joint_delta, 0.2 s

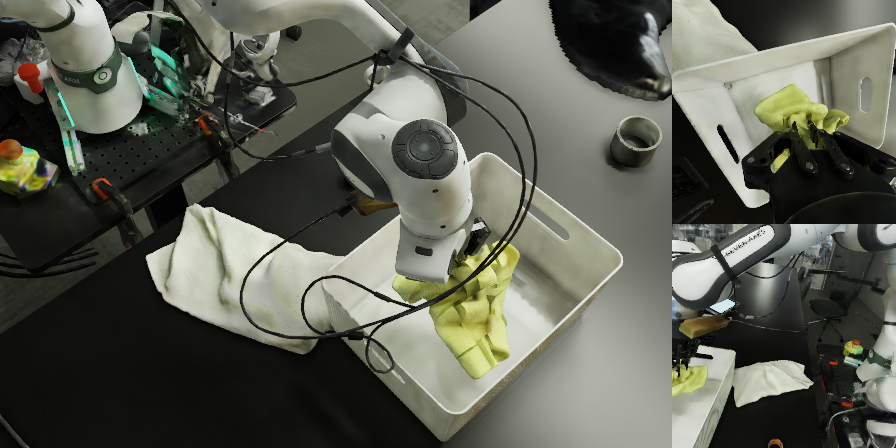R joints 11 41 4 -87 14 132 16, 704 213 186, 3 24 -97, 22 94 24, 24. Camera 1005 -240 1101, -43 34 -84, 63 78 0

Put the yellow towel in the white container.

R500539507483510574487476
